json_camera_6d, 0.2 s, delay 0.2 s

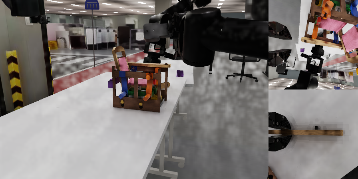R 65 -11 1167, -19 97 17, 43 23 -87, 11. L 161 -146 839, 3 16 99, -5 -99 16, 26. Camera 318, 0 -96 -27
{"right": {"position": [0.065, -0.011, 1.167], "rotation": [0.881, 0.092, 0.465, 0.435, 0.234, -0.870], "gripper": 0.011}, "left": {"position": [0.161, -0.146, 0.839], "rotation": [-0.999, 0.050, 0.021, -0.046, -0.987, 0.157], "gripper": 0.026}}

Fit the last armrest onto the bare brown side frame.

{"right": {"position": [0.068, -0.051, 1.156], "rotation": [0.881, 0.091, 0.464, 0.434, 0.231, -0.871], "gripper": 0.000}, "left": {"position": [0.161, -0.146, 0.839], "rotation": [-0.999, 0.048, 0.021, -0.044, -0.987, 0.158], "gripper": 0.026}}
